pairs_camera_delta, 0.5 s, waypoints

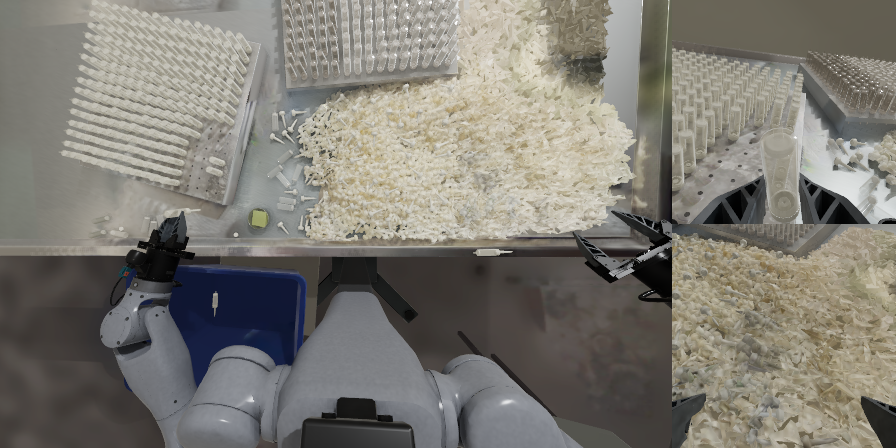R 535 3 475, -36 -73 58, 85 -51 -11, 82. L -375 -21 563, 20 -96 21, 96 14 -24, 17. Camera 713, -7 5 -100

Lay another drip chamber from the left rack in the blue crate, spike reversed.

L: position x=-59 y=+83 z=+2 rotation rx=+13.1 ry=+31.0 rz=-32.4 grip=-17
